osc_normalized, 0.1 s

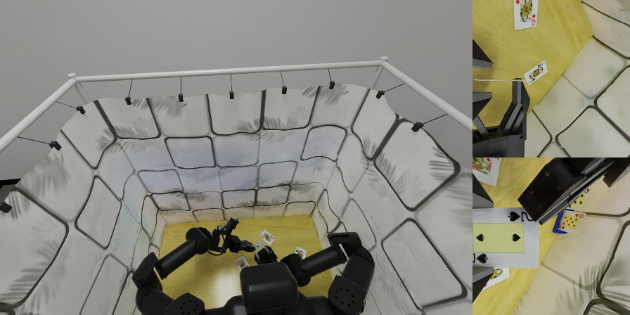R 330 -63 138, 79 23 -57, 43 -87 25, 62. L 349 -3 178, -8 -88 -46, -78 -23 58, 26. Camera -64 75 1297, 70 -4 -72, -9 -100 -3

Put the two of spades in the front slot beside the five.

[0.000, 0.000, 0.000, 0.000, 0.000, 0.000, -0.08, -0.001, -0.012, -0.009, 0.000, 0.000, 0.000, 0.48]
